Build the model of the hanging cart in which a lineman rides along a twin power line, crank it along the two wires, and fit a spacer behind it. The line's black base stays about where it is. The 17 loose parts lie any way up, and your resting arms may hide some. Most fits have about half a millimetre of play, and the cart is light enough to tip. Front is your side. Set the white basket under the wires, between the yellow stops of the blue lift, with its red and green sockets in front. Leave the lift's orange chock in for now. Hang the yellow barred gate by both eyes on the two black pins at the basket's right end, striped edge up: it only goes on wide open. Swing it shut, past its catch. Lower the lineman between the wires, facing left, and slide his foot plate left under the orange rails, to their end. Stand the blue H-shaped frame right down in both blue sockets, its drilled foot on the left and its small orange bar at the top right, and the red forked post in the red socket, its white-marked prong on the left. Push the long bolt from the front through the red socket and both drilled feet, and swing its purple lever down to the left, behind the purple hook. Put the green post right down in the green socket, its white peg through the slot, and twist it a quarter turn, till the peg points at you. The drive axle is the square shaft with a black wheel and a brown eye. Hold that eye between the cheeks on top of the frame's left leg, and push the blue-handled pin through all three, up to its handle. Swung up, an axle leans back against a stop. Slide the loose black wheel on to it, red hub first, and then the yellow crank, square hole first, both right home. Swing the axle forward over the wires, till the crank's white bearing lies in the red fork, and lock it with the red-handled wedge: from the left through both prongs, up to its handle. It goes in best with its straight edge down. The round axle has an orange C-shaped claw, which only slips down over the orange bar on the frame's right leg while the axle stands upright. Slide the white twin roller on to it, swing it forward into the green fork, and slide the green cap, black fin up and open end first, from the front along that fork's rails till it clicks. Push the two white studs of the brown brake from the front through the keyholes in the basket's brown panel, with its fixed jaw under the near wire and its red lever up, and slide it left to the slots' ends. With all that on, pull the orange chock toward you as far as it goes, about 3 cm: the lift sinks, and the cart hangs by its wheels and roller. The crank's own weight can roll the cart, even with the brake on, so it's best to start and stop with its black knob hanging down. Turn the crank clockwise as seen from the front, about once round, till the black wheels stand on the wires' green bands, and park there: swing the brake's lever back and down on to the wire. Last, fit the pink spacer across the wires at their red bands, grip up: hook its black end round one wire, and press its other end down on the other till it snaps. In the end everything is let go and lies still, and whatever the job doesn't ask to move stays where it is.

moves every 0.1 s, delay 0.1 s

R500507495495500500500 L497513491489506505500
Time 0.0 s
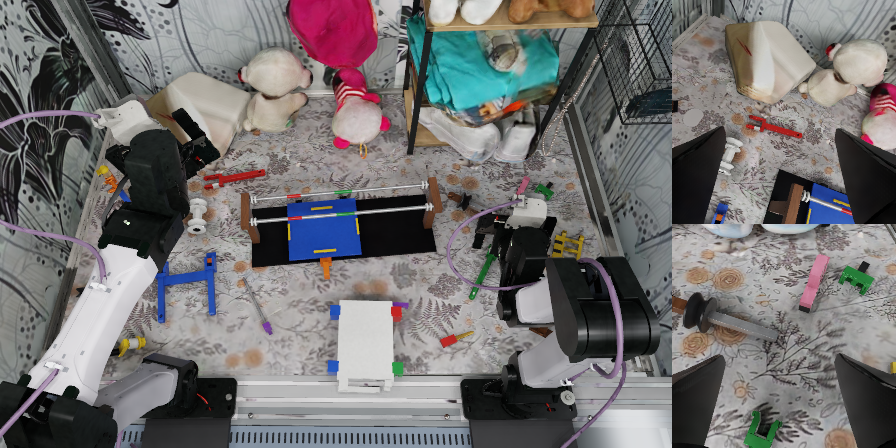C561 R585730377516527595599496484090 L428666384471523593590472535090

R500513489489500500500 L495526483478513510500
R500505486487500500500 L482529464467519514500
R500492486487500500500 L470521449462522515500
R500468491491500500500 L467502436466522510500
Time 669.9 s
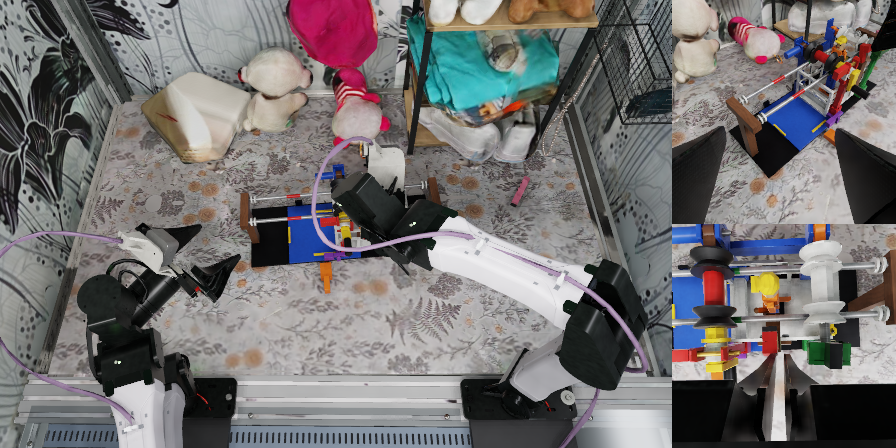C561 R516699365496563577600500505006 L447684345562498578578501438089

R490499512
R490499510
R490499508
R490498507
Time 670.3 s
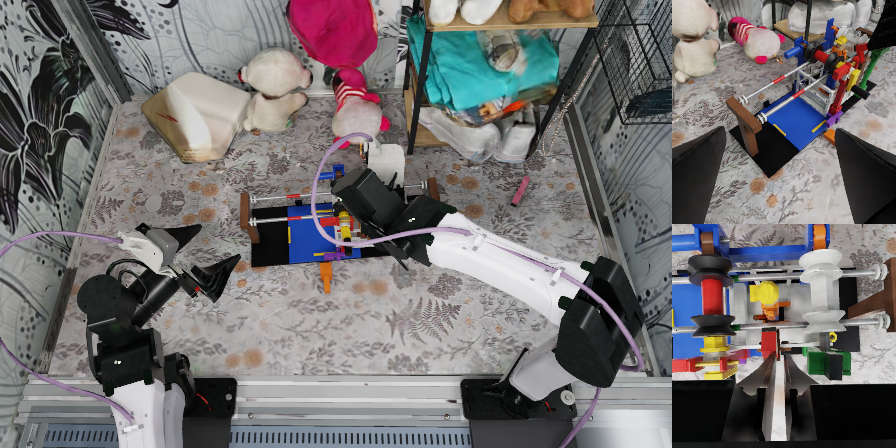C561 R516699366496563578600500505006 L447684345562498578578501438089

R490498507
R490498506
R490498506
R492499505
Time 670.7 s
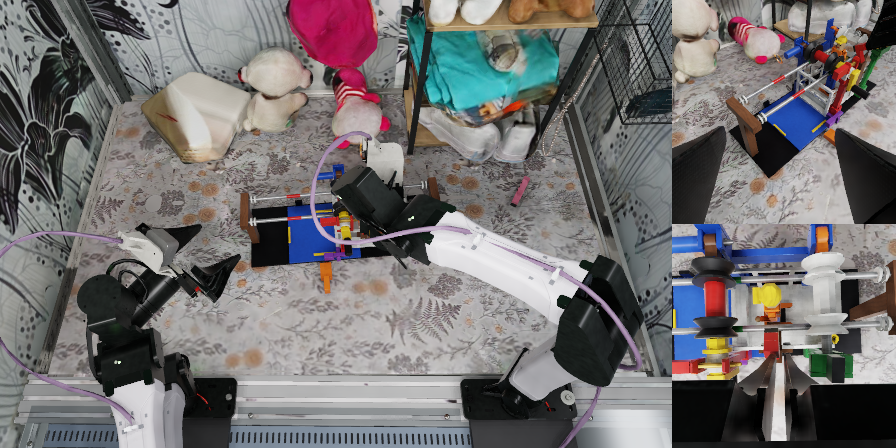C561 R515699367495563577600501506006 L447684345562498578578501438089

R495500503
R498500501
hold
hold
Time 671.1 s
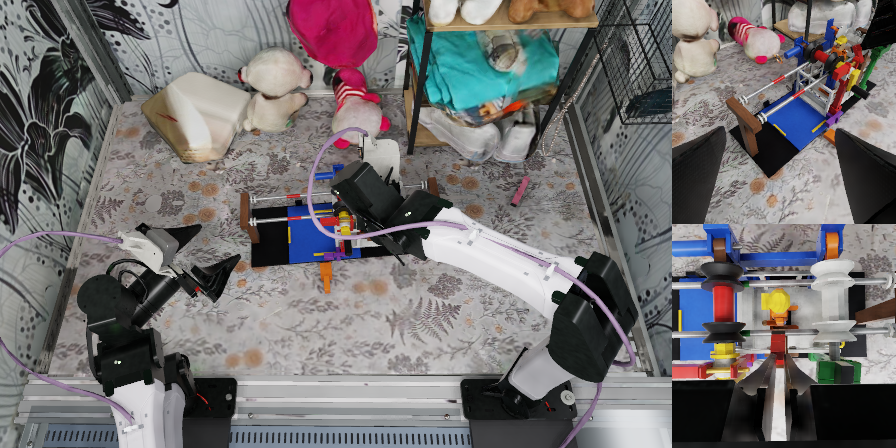C561 R513699368493564577600502507006 L447684345562498578578501438089

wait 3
R500500501
R500500502
R500500505
R500500507
R500501508
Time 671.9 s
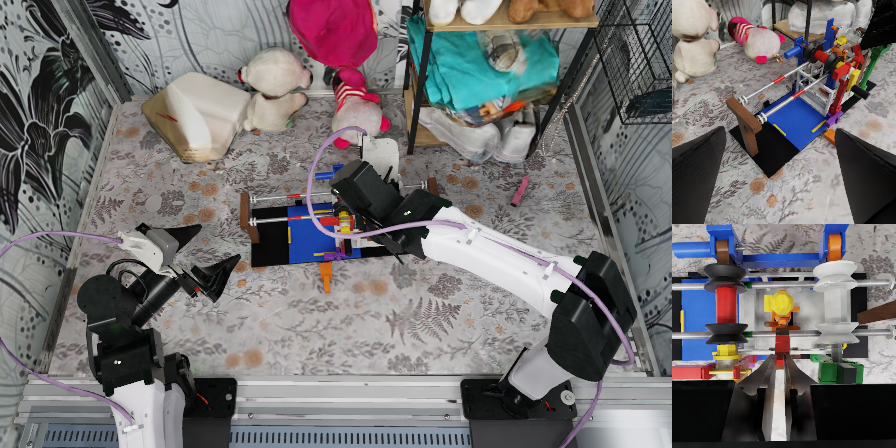C561 R513699369493564577600502507006 L447684345562498578578501438089

R500502508
R499503507
R499504507
R499504507
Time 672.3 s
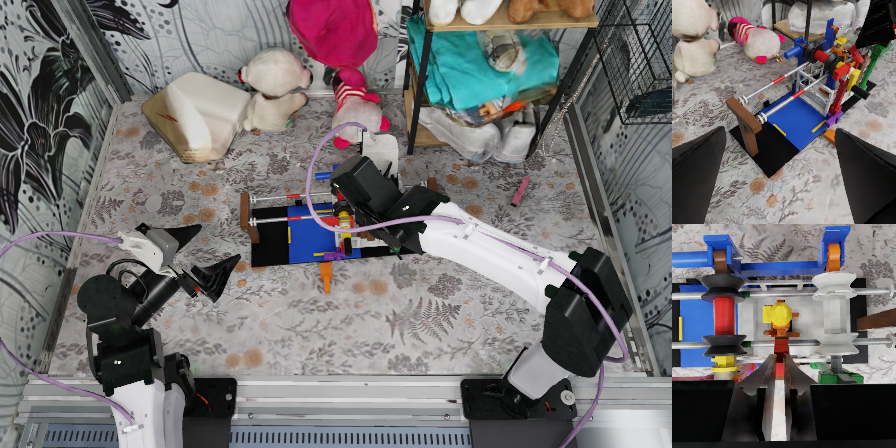C561 R513699371493564577600502507006 L447684345562498578578501438089

R499504507
R499504506501500500500
R499505506
R500506505
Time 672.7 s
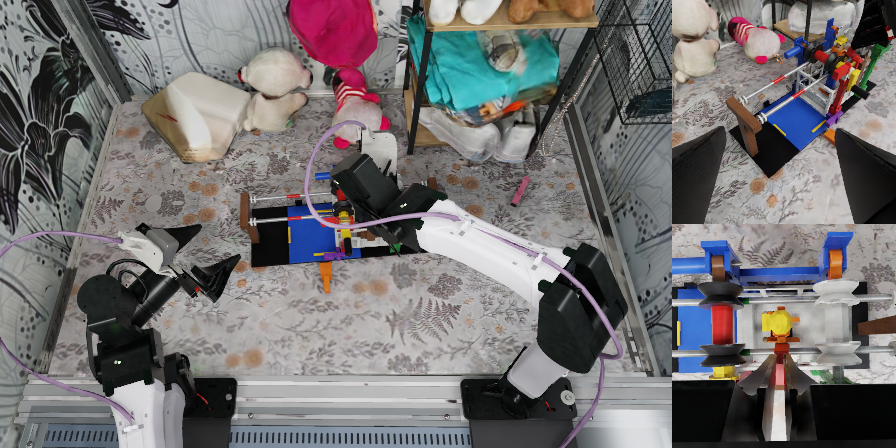C561 R513700373493564577600502507006 L447684345562498578578501438089

R501507504
R502508501
R502510499
R503510497
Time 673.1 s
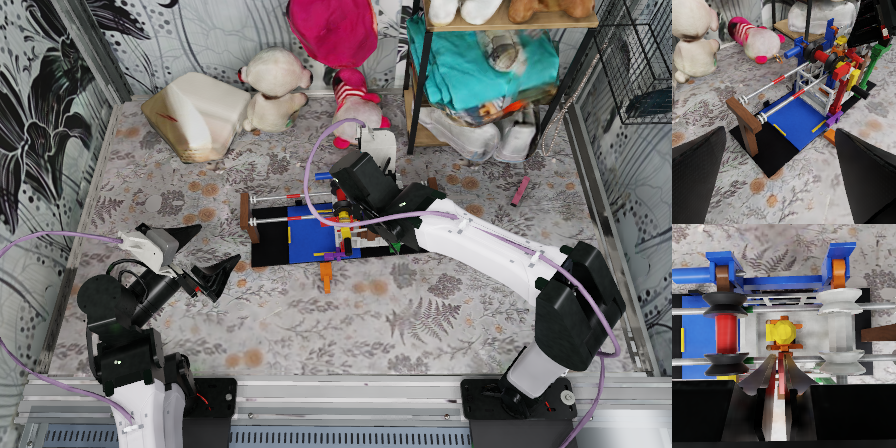C561 R512700375492562578600503507006 L447684345562498578578501438089

R504511497
R504511496498500498500
R505512496498500497500
R505512496498500497500
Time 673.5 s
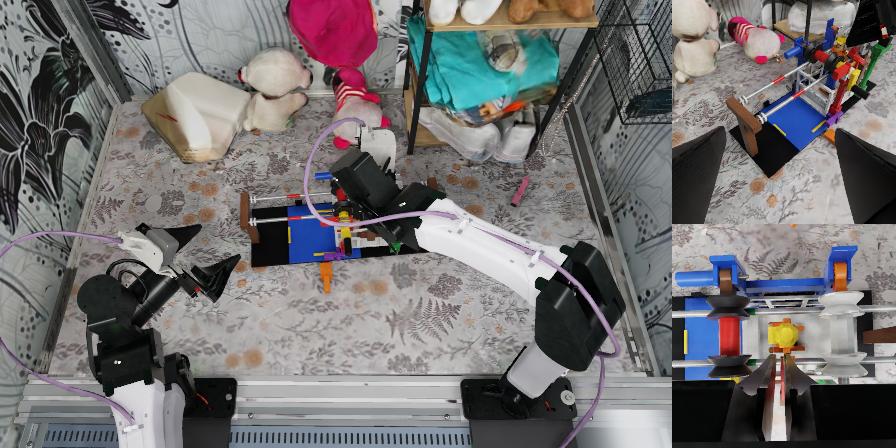C561 R512700375492562578600504507006 L447684345562498578578501438089

R505512496498500497500
R505511496498500497500
R504510496498500498500
R503506497
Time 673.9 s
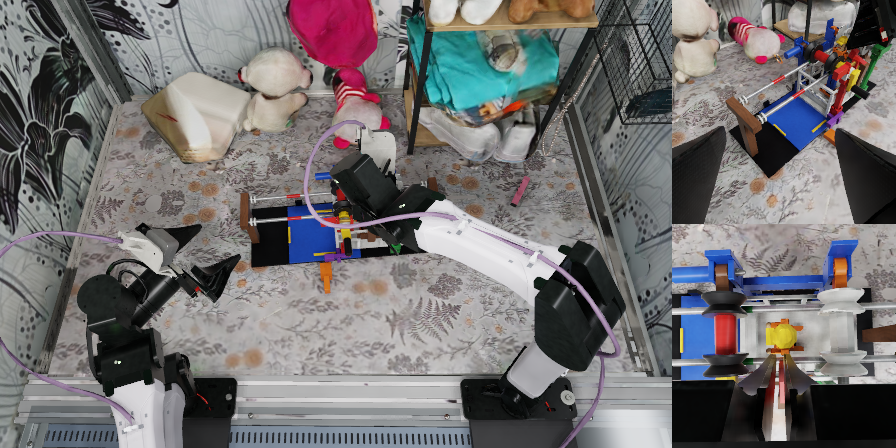C561 R512701375493562578600503507006 L447684345562498578578501438089

R502504497
R502503498
R502503498
R502503498
R502503498
R502503498
R502503498
R502502498
R502502498
R502502498
R502502498
R502501496
R501499495498500498500
R501495493
R502491491
R502488486
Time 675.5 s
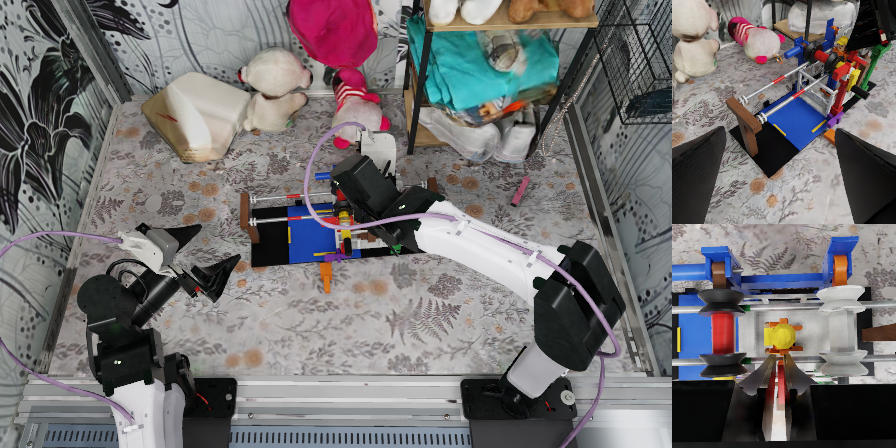C561 R512702375493562578600503507006 L447684345562498578578501438089

R503486482
R502485477
R501484472
R499482476
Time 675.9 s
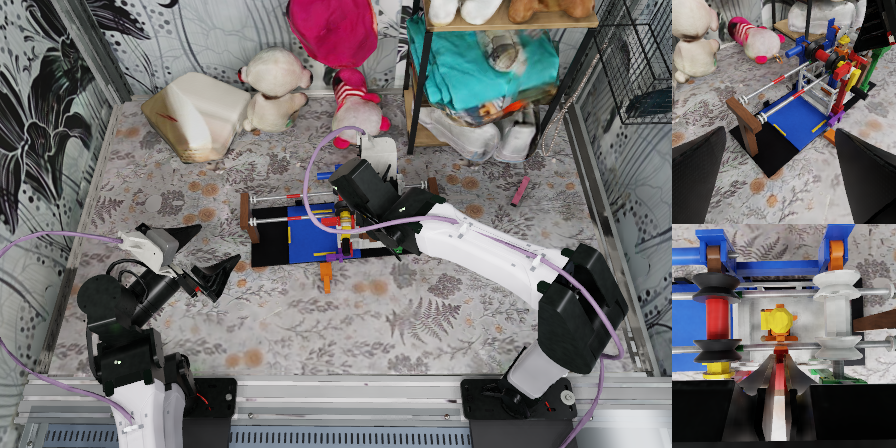C561 R514702370496565576600498507006 L447684345562498578578501438089

R499478483504501505500
R497476490506502507500
R496475495507502508500
R495476500507503507500
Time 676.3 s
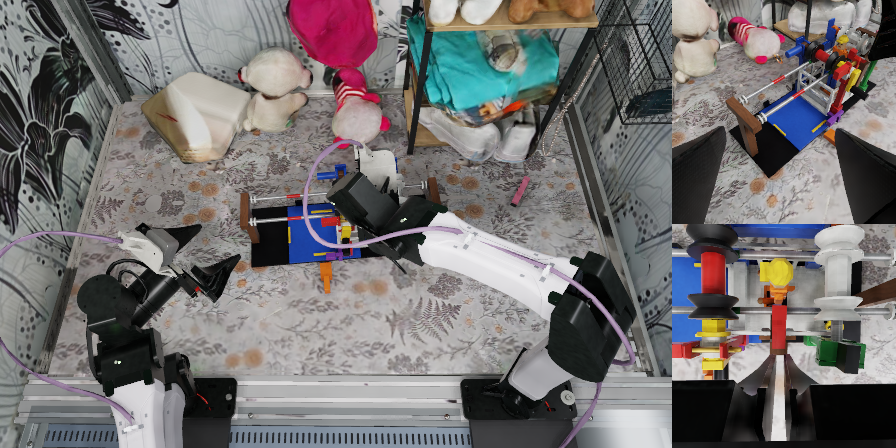C561 R515703363496568573599496510006 L447684345562498578578501438089

R495477503507503507500
R495478504507503507500
R495477505507503507500
R494477505507502507500
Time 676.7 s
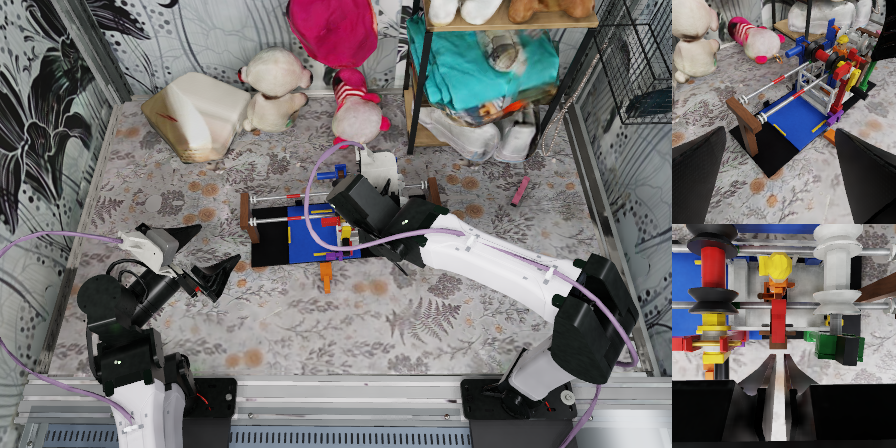C561 R515702362496568573600496509006 L447684345562498578578501438089

R494477505507502507500
R494478506507502507500
R494481506506502506500
R494486506505501505500
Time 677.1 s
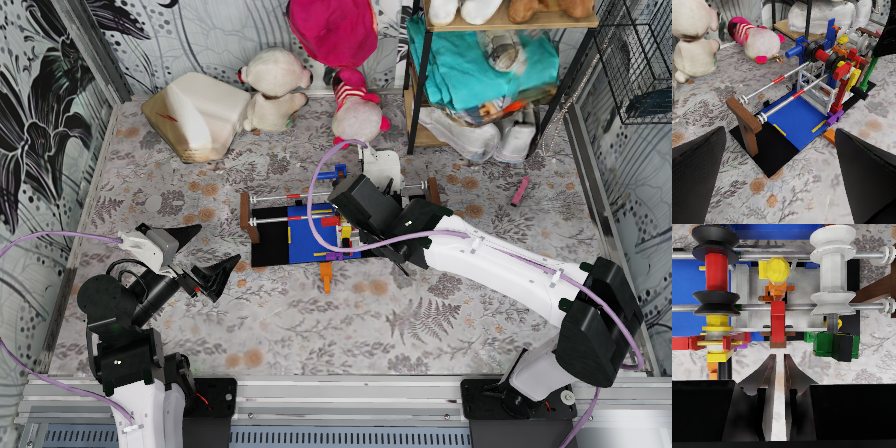C561 R515700362495566575600498508006 L447684345562498578578501438089

R494491505503500503500
R494494504
R496495502
R497497502
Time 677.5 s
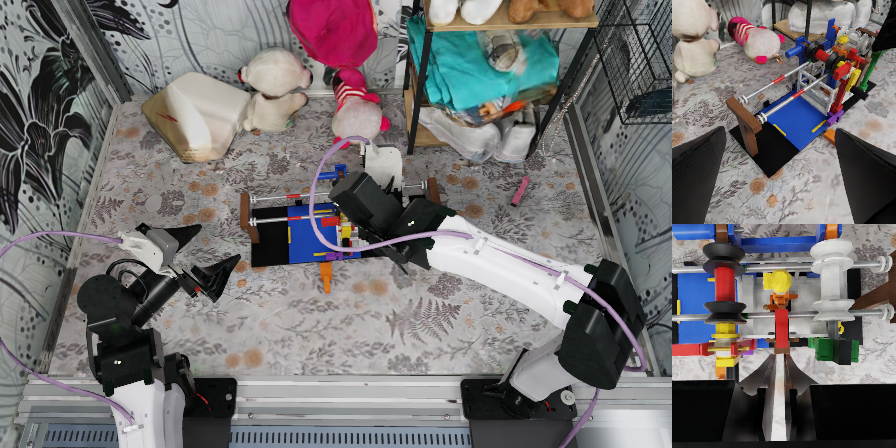C561 R514697363494564577600501507006 L447684345562498578578501438089

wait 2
R500502499
R500502499
R500502499
R500502499
R500502499
R500502499
R500502499
R500502500
R503503494499501499500
R504503488499503499500
R512505471499505498500
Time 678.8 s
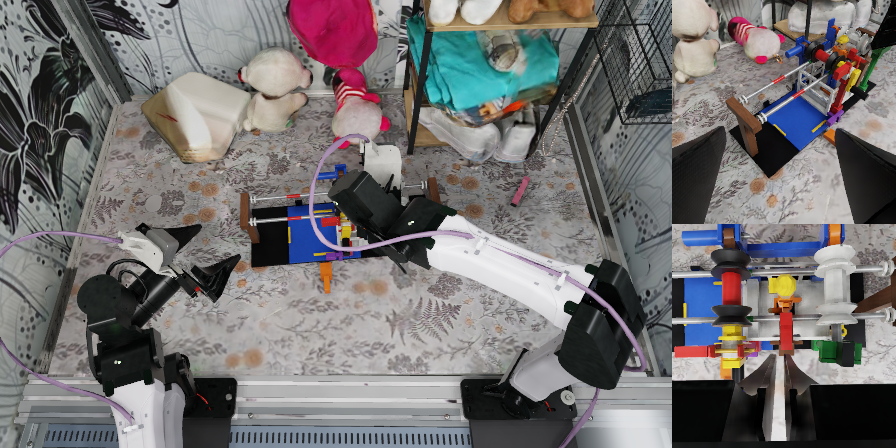C561 R513696363493563577600502507006 L447684345562498578578501438089

R521506458499509497500
R532507442501511497500
R542510433502513496500
R550517434504514497500
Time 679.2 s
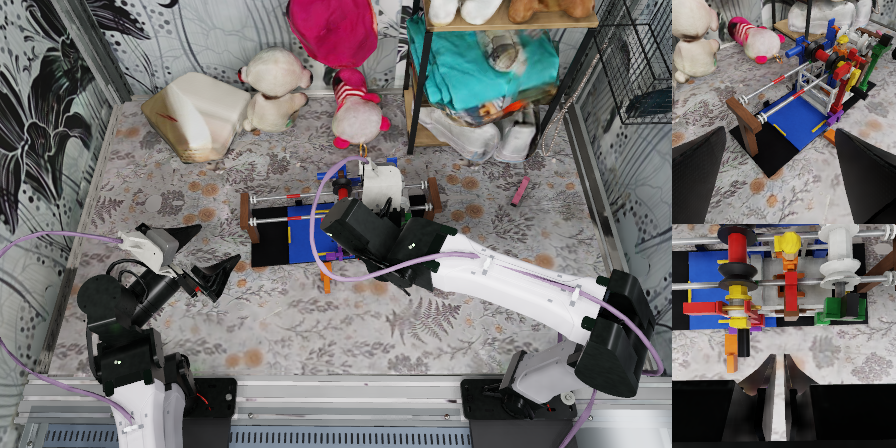C561 R513696350494562578600503506006 L447684345562498578578501438089

R555521440505514498500
R562528469506514499500
R565531494507513499500
R568528527509514499516
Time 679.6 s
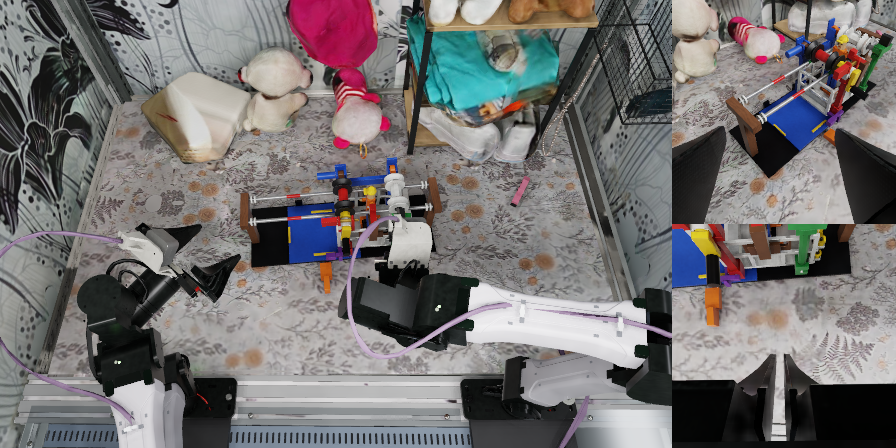C561 R524700332496560580600504501006 L447684345562498578578501438089

R564522546511513499516
R556517558511510499524
R549515560511506498514
R544515562510504498522
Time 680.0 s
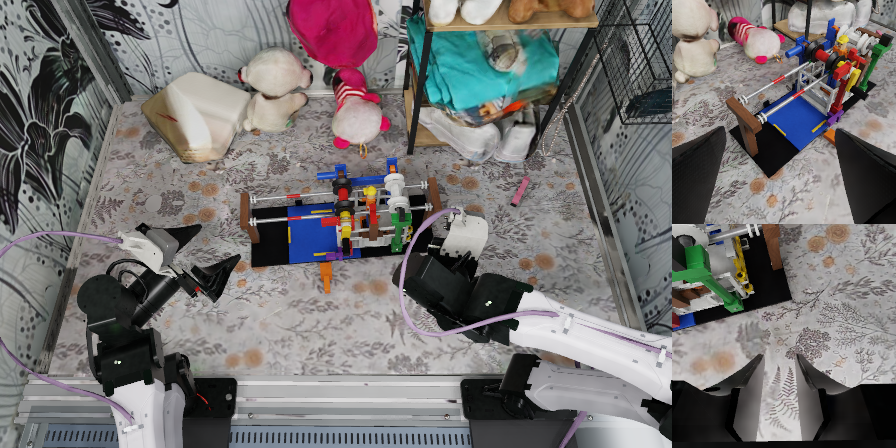C561 R546706345511553584598507482030 L447684345562498578578501438089

R543515563510503497514
R544515565510504497522
R546516566509504497513
R548518564508506497518
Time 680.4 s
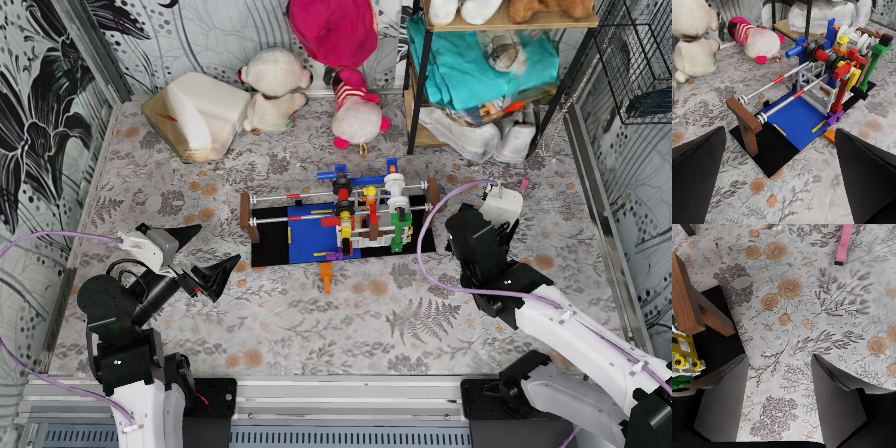C561 R565711364525545585595506468055 L447684345562498578578501438089

R550518562508507498510
R549520559507508498507
R550519558507508499500
R542514552505507499500
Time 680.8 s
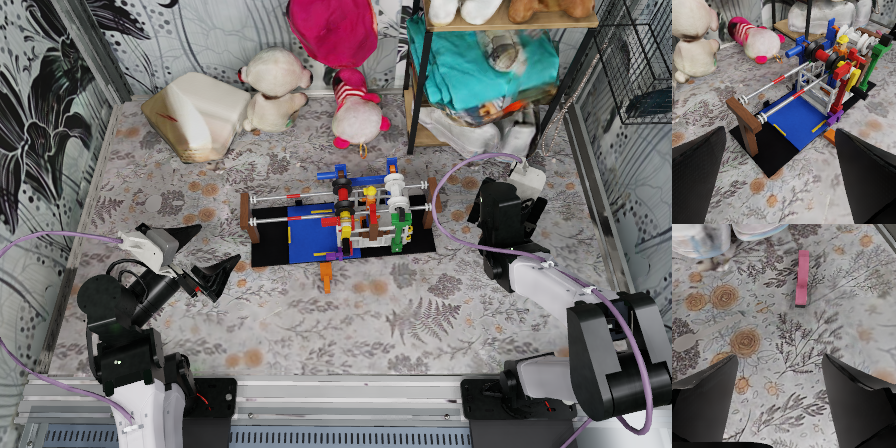C561 R583721380540545580589502455069 L447684345562498578578501438089

R534509546505505500500
R521503533504502500500
R513503521503501500500
R507502511
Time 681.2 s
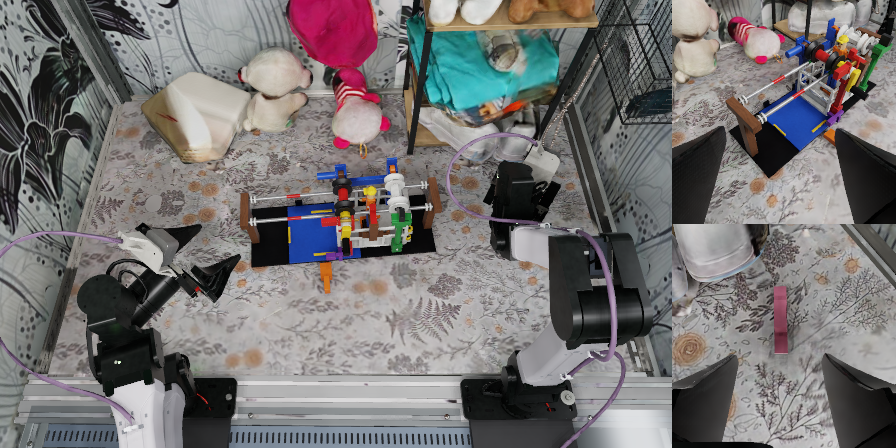C561 R594726392547544577585501448069 L447684345562498578578501438089

R503501506
R503500504
R502499504
R502500504
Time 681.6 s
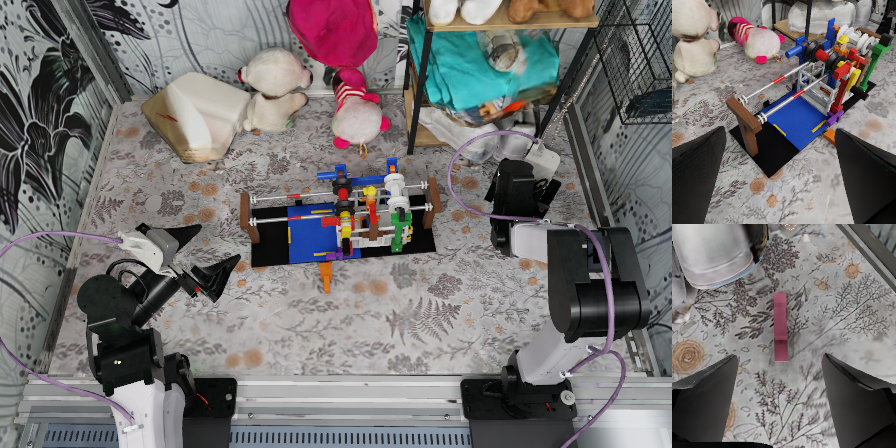C561 R595727393547543577585500447069 L447684345562498578578501438089

R502500504
R502500503
R501501502
hold
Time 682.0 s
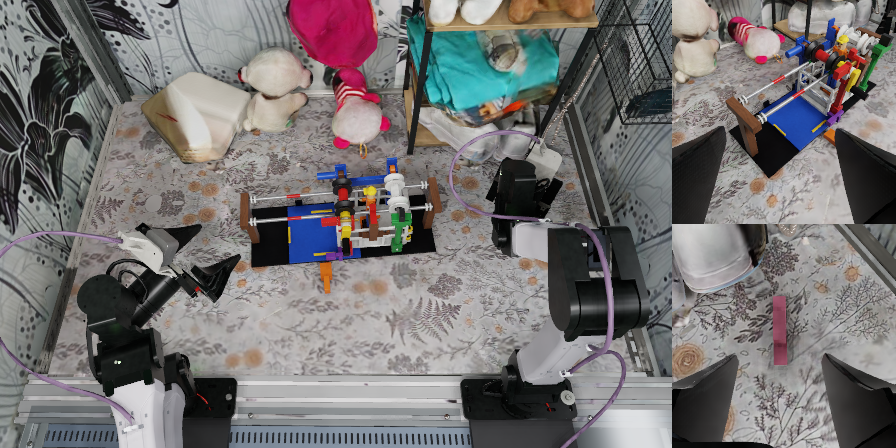C561 R596726394547543577585501447069 L447684345562498578578501438089

hold
hold
hold
hold
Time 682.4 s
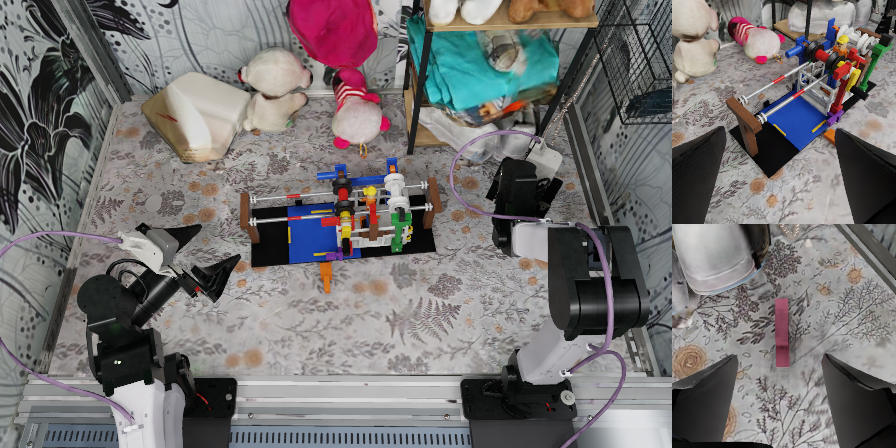C561 R595726395546542578585502448069 L447684345562498578578501438089

R502503503500500500485
R503504506500499500485
R507509512500499500464
R510511518501500500475
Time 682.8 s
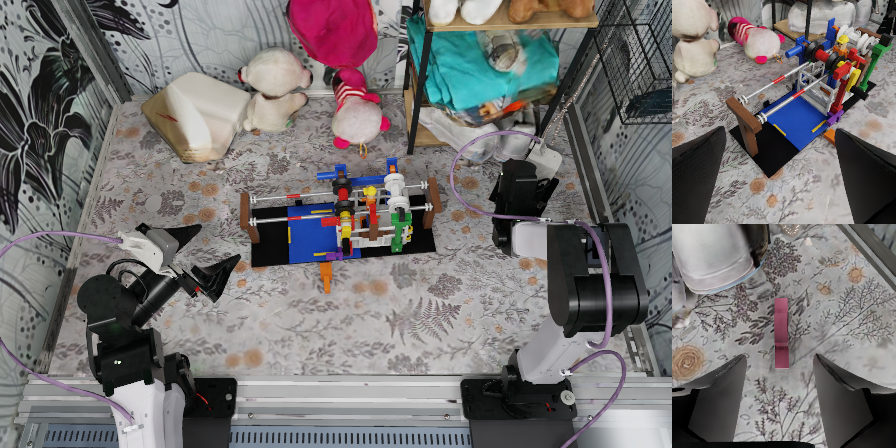C561 R596728395546543578586502448051 L447684345562498578578501438089

R510511519501500500483
R509510518
R506506512
R504501510
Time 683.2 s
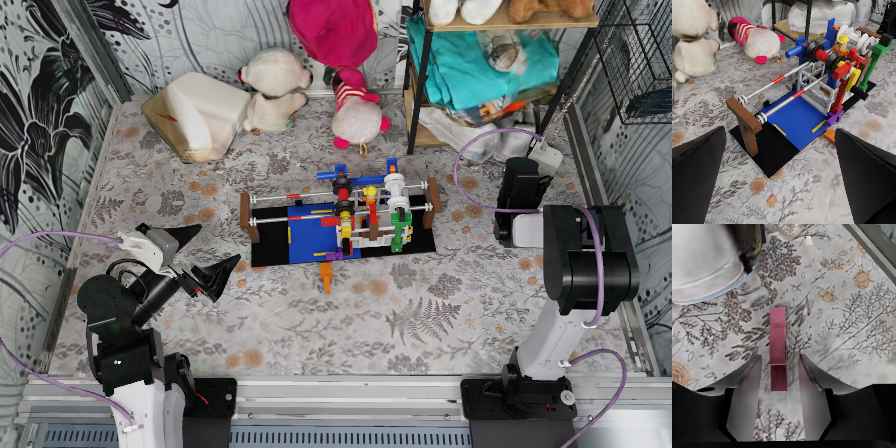C561 R599733400546544577585501448030 L447684345562498578578501438089

R502498506
R500497505
R500496503
R500497503
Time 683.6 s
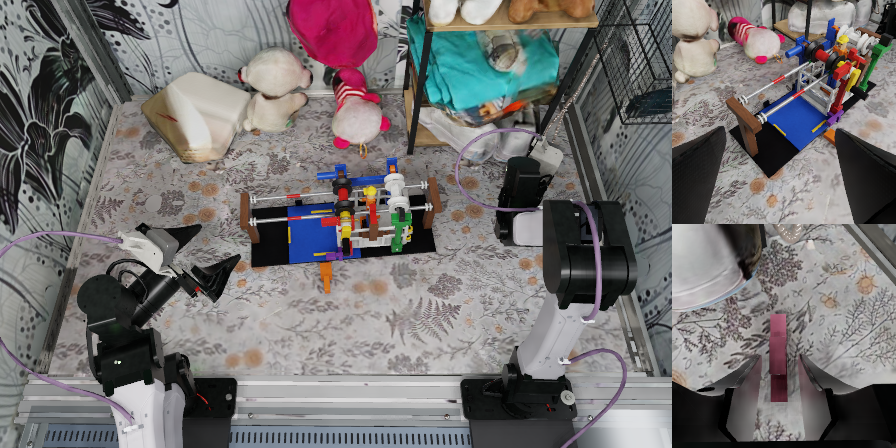C561 R600734401546543577586502448030 L447684345562498578578501438089

R500498502
R500498502
R500499501500500500470
R500499501500500500470
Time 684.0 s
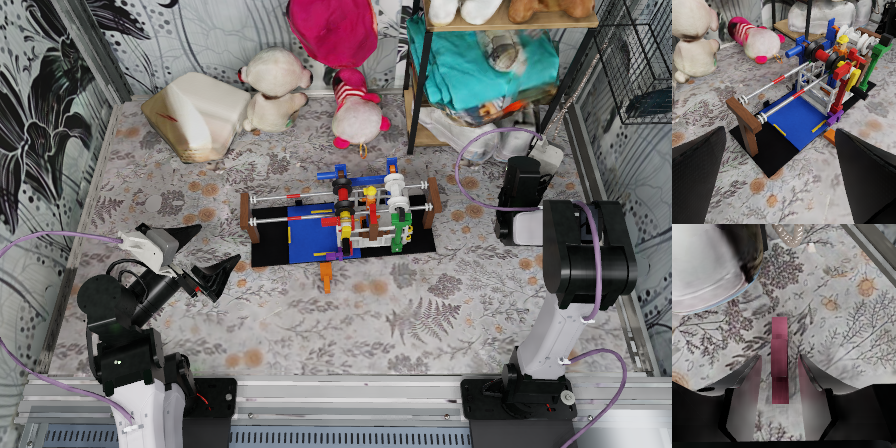C561 R600733402546543578586502448024 L447684345562498578578501438089

R500500500500500500481
R500503497498500500489
R500503497498500500489
R500503497498500500489
R500503498
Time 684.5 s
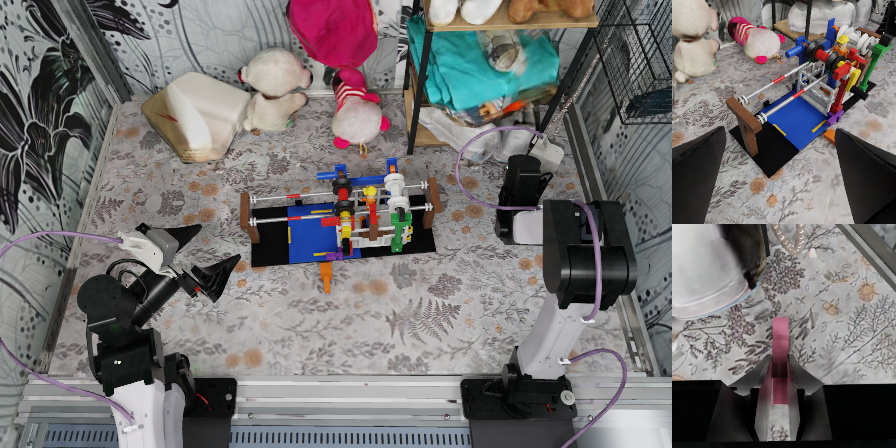C561 R600733402546542578586502448011 L447684345562498578578501438089

R500502498
R500502499
hold
hold
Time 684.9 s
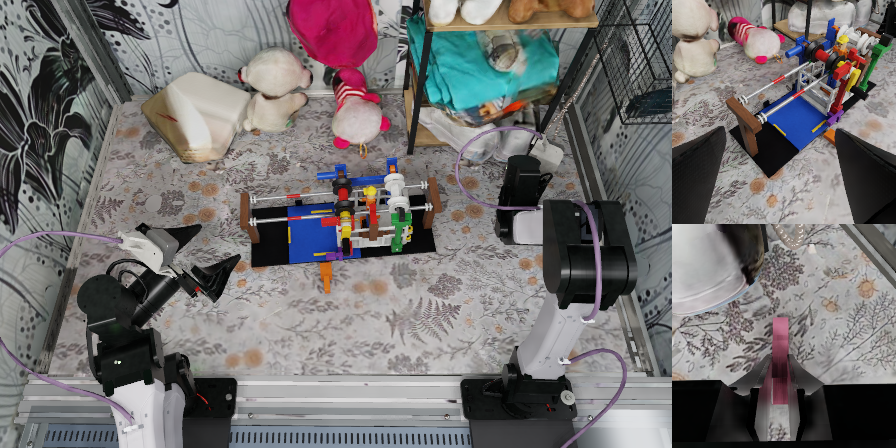C561 R600733402546543578586502448011 L447684345562498578578501438089

hold
R500498496498500500490
R500497493495501500490
R495485492496500500490
R489473490496499499490
R480466488498498498490
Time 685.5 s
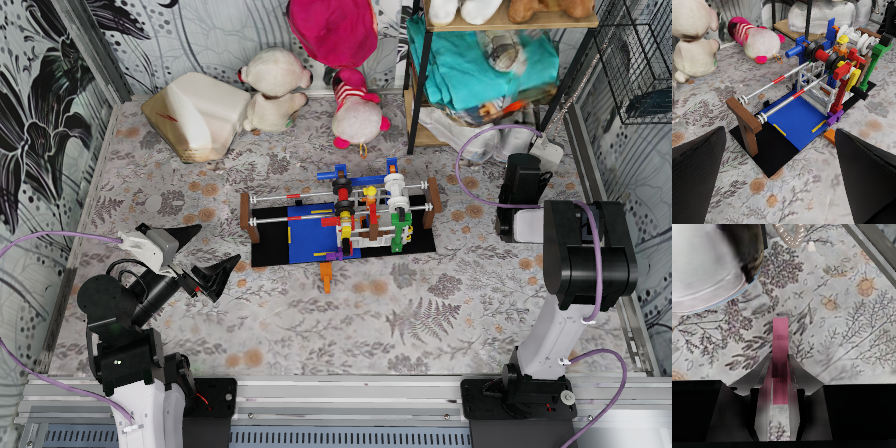C561 R600733401546546576586500448011 L447684345562498578578501438089

R473460489502498497490
R462457487503497496490
R458457481501497495490
R453453477501497495490
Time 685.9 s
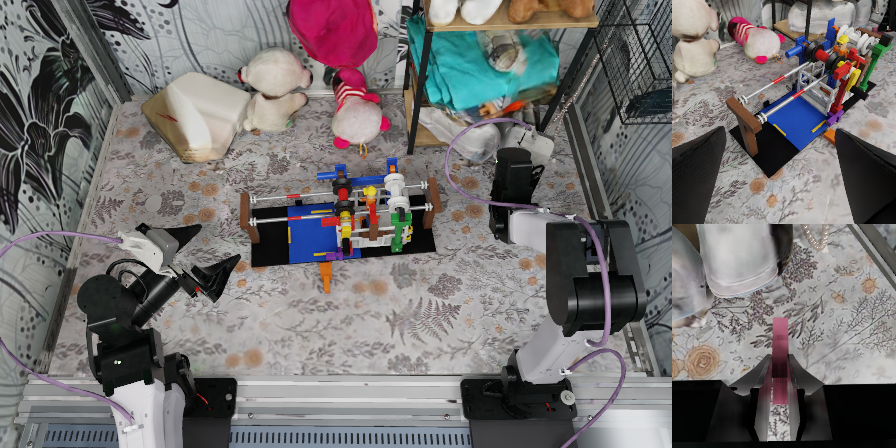C561 R591724398542545578589497454011 L447684345562498578578501438089

R450449475503497495490
R447444477505497495490
R446442478506497496490
R448444480506497497490
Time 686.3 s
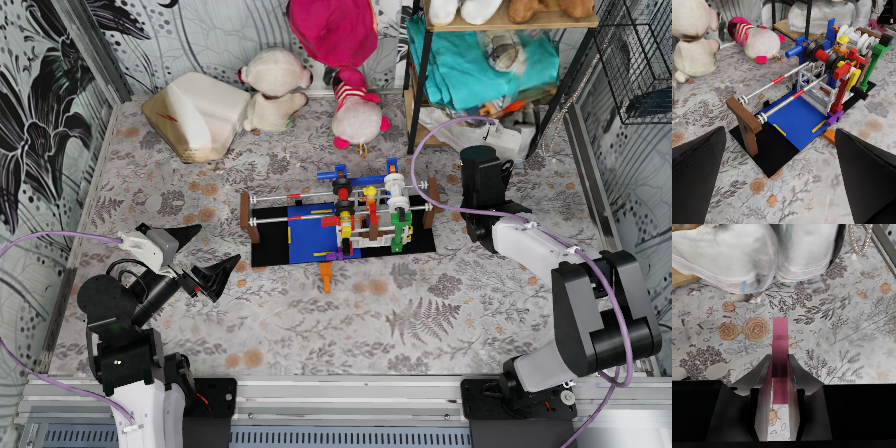C561 R572710392536542583593493464011 L447684345562498578578501438089

R451447480506497498490
R454450480505498498490
R455452479505498498490
R451449478506497499490
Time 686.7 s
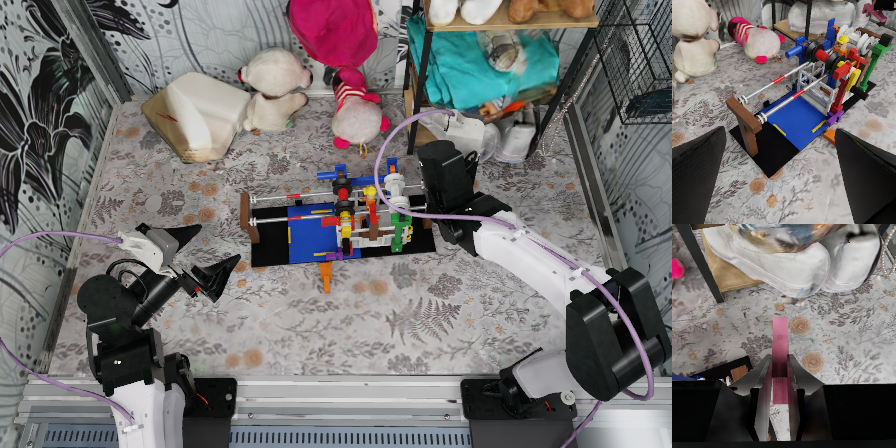C561 R552695388528537589596492473011 L447684345562498578578501438089

R448449478507497499490
R442449478508496500490
R439452480508495501490
R435460481507495501490
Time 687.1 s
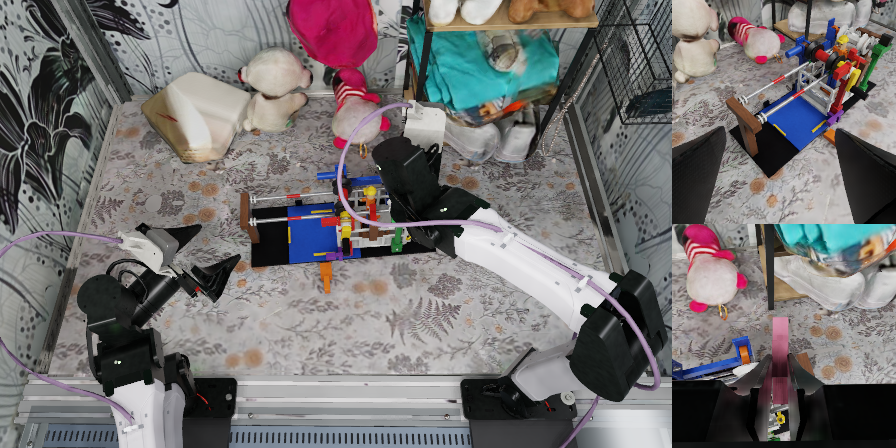C561 R531677383517530594599495484011 L447684345562498578578501438089

R433466480506494501490
R429472480507494503490
R426477479508493505490
R426492480509493508490
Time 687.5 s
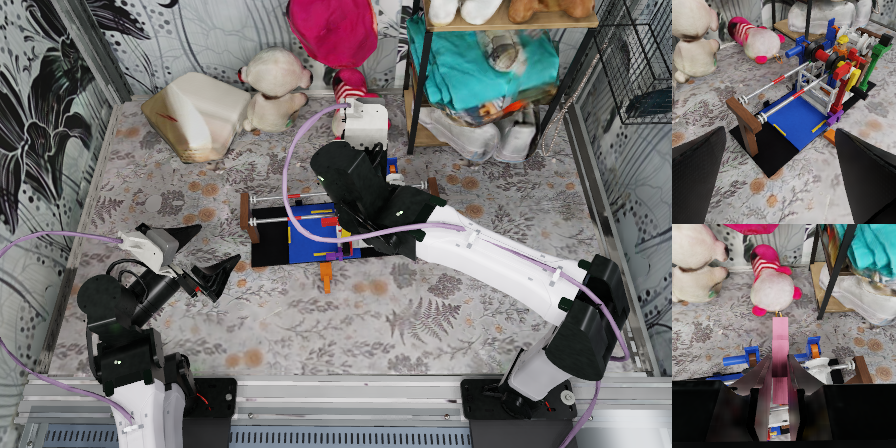C561 R506666377504524597600498496011 L447684345562498578578501438089

R426503481510494510490
R436524484509495511490
R444538486508496510490
R463552490506498507490
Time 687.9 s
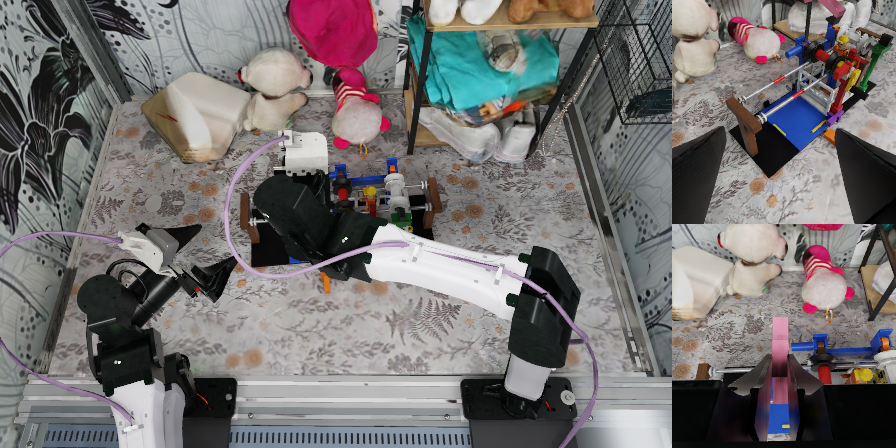C561 R483671371492518598600504507011 L447684345562498578578501438089

R477565492504500503490
R491563494502501499490
R498555494501501497490
R504535495501502498490
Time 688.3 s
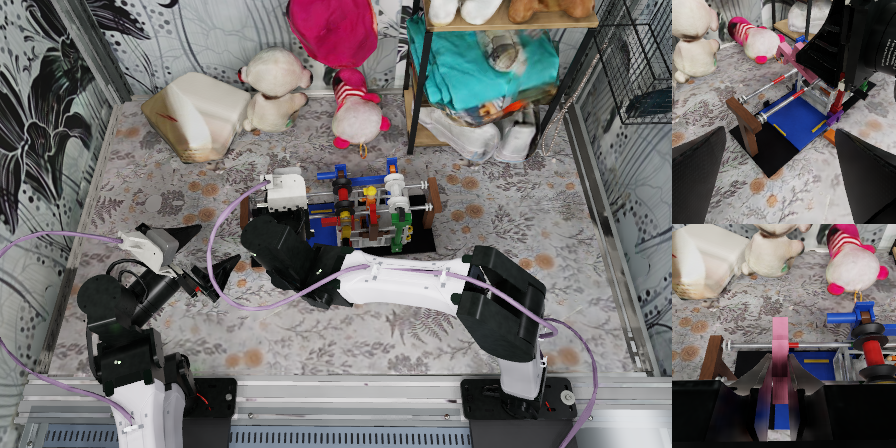C561 R475692369489517598599503511011 L447684345562498578578501438089

R505521495501502499490
R504510495
R504508495
R504508495
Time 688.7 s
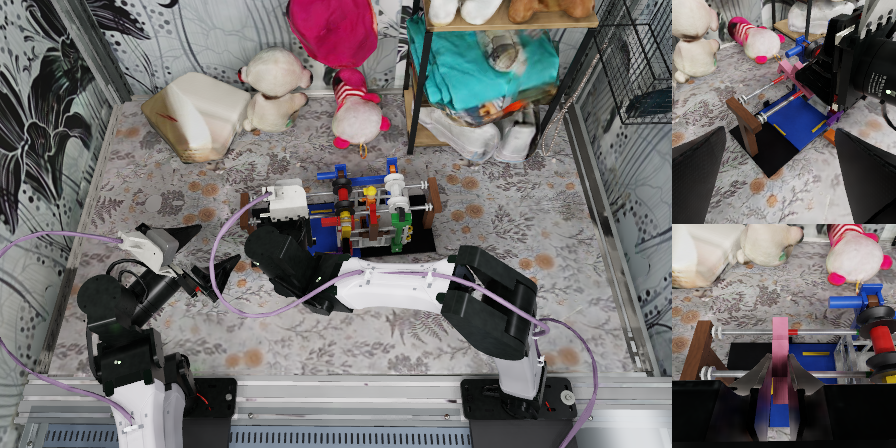C561 R475697369489517598599502511011 L447684345562498578578501438089

R504509495
R505509495500502498490
R505509495500502498490
R504509495
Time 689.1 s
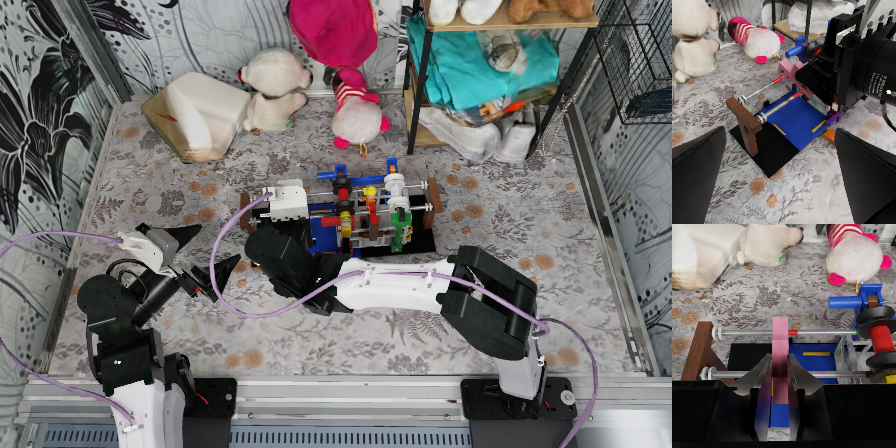C561 R475697369490516598599502510011 L447684345562498578578501438089

R503506497
R502503499
hold
hold
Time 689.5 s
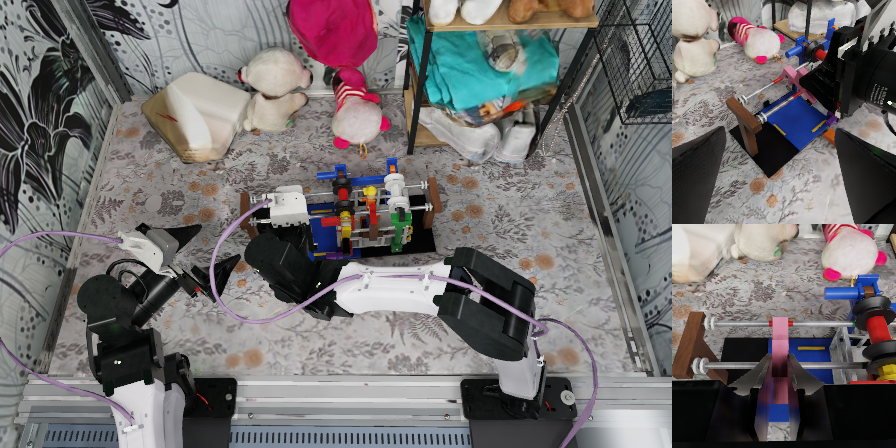C561 R476699368491517598600500509011 L447684345562498578578501438089

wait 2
R500500502
R500501503
R500503504
R499506504
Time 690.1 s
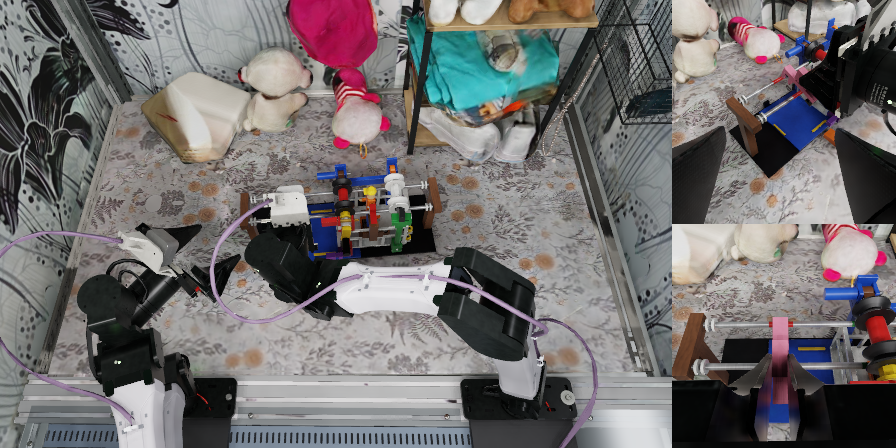C561 R476699368491516598600501509011 L447684345562498578578501438089

R499509504
R499511505
R499510506
R500509507
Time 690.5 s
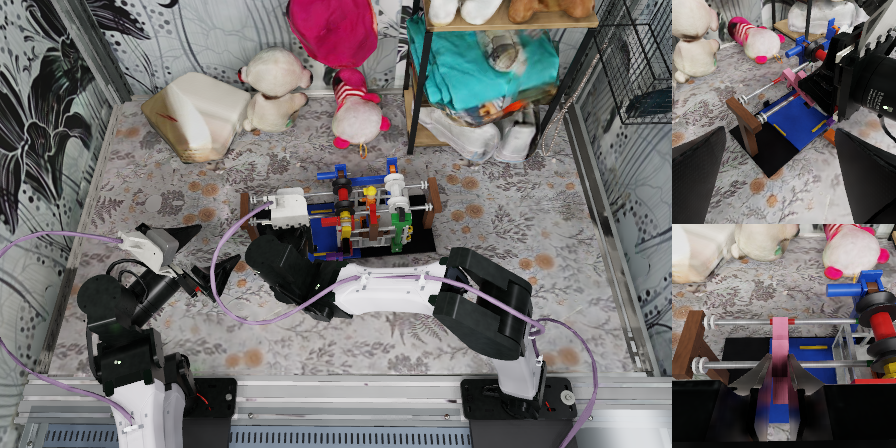C561 R476701368491516598600501509011 L447684345562498578578501438089

R500507507
R501506506
R500504505
R499503504
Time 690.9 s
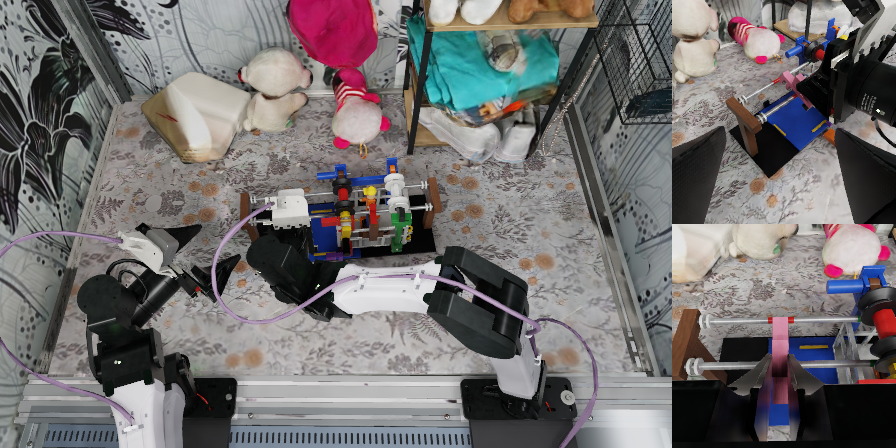C561 R476703369492516598600501508011 L447684345562498578578501438089

R499502504
R499502503
R499502503
R499501502
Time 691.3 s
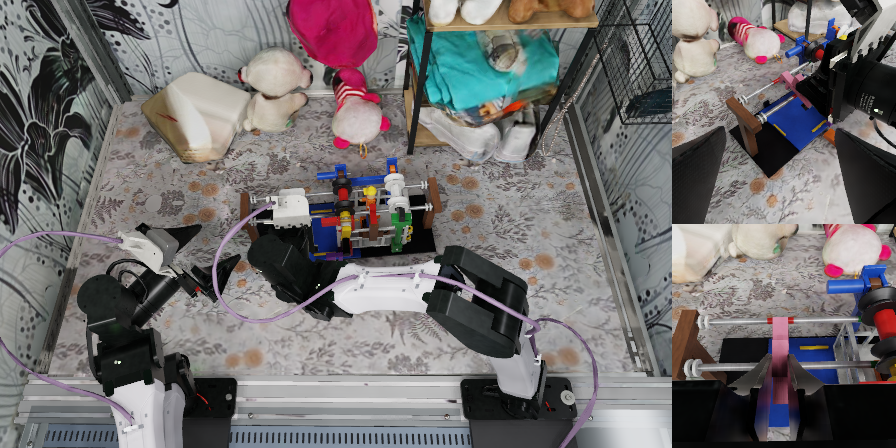C561 R476703370492516598600502508011 L447684345562498578578501438089

hold
hold
hold
hold
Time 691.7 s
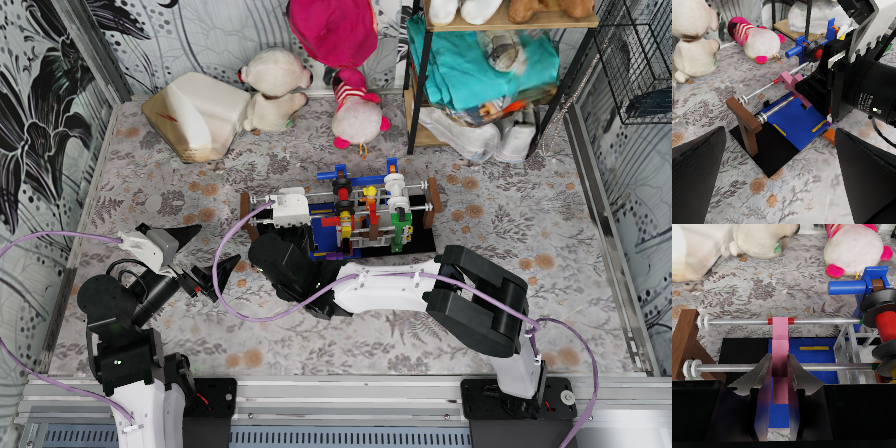C561 R476703370491516598600501509011 L447684345562498578578501438089

R499500501
R499500502
R499499504
R499498506
R499498507
R499497509
